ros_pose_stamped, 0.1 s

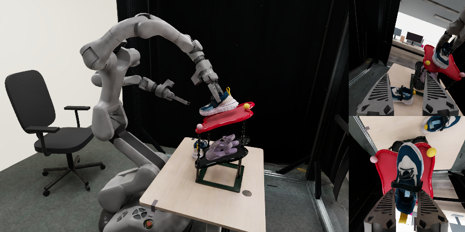R 618 57 455, 58 -26 -77, 21 96 -17, 80. L 359 269 346, 94 2 -35, 14 -94 31, 118. Camera 780 -1136 786, -32 88 -34, 94 34 0
right_pose: {position: {x: 0.6184, y: 0.0571, z: 0.4553}, orientation: {x: 0.071, y: 0.939, z: -0.114, w: 0.317}}
right_gripper: {position: 0.0803}
left_pose: {position: {x: 0.3593, y: 0.2693, z: 0.3460}, orientation: {x: 0.808, y: 0.149, z: 0.563, w: 0.090}}
left_gripper: {position: 0.1185}

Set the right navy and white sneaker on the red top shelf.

right_pose: {position: {x: 0.6348, y: 0.0641, z: 0.4528}, orientation: {x: 0.048, y: 0.938, z: -0.112, w: 0.323}}
right_gripper: {position: 0.0694}
